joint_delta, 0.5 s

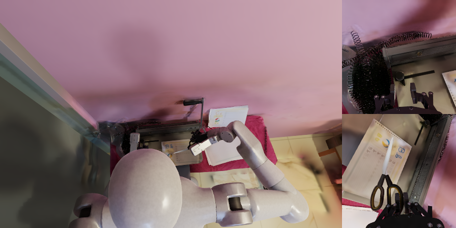R joints -5 59 -10 -120 -11 -9 68, 313 -169 194, 15 56 -81, 77 45 45, 7. L joints 28 19 27 -130 -26 46 34, 325 119 134, 71 -11 -70, -14 -99 1, 28. Camera 17 -48 1237, 40 -2 -92, -9 -100 -2

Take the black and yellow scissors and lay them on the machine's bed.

R525514483501494491508493 L493502513503512495497501
